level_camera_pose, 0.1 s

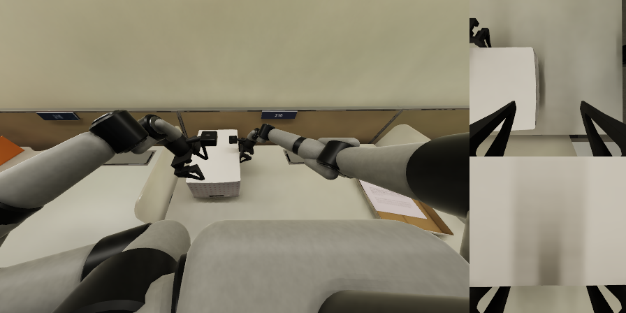R 29 542 527, -45 89 -1, -3 -1 100, 85. L -105 339 278, 45 89 1, 1 0 -100, 84. Base. Camera 642, 0 72 69, 100 0 0
R507635382455589499497499600085 L474585319545589501501500400084 B500500500

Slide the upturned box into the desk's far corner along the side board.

R502636383455589500497499600085 L474585319546589501501500400084
